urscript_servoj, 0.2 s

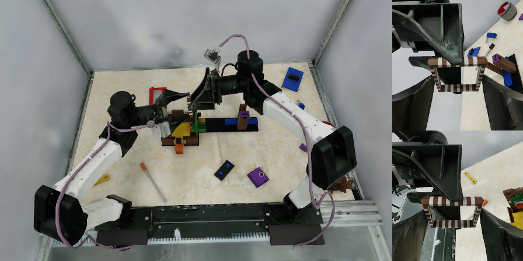R joints 31 91 79 2 -63 25, 278 36 343, -6 100 -6, 82 2 -57, 68. L joints -23 66 48 20 62 54, 269 49 335, 10 -99 2, -55 -8 -83, 62. Camera -194 7 963, 51 2 -86, -2 -100 -4
servoj([0.5328, 1.5895, 1.3741, 0.0371, -1.1051, 0.4330]) # right
rq_move(63) # right
servoj([-0.3935, 1.1450, 0.8398, 0.3448, 1.0823, 0.9376]) # left
rq_move(82) # left

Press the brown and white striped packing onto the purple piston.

servoj([0.5336, 1.5861, 1.3650, 0.0511, -1.1129, 0.4395]) # right
rq_move(178) # right
servoj([-0.3925, 1.1461, 0.8421, 0.3492, 1.0800, 0.9374]) # left
rq_move(194) # left
